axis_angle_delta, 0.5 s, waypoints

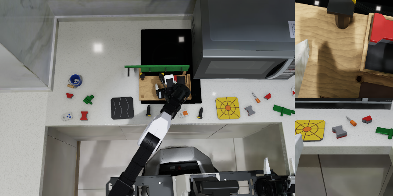R 116 -330 174, 100 -4 -5, -4 -100 -4, 101. L 508 113 52, 79 10 -61, 13 -99 0, 88. Camera 59 219 1336, 28 -1 -96, -3 -100 0

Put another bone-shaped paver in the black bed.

left position: -5.4 15.4 0.9; rotation: -0.06 0.11 0.99 35.1; gripper: 8.9
